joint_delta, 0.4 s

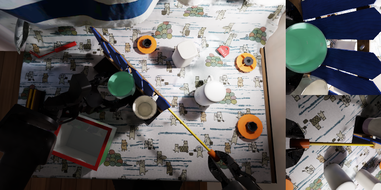R joints 84 -23 4 -138 30 16 4, 47 -203 112, 51 18 -84, 69 -67 27, 20. L joints 30 26 -8 -112 -2 12 -40, 277 101 92, 41 -72 -56, -83 -54 8, 84. Camera 157 24 691, 15 2 -99, 2 -100 -1

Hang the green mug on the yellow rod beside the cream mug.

R475494492477471533556495 L499500500500500500500459
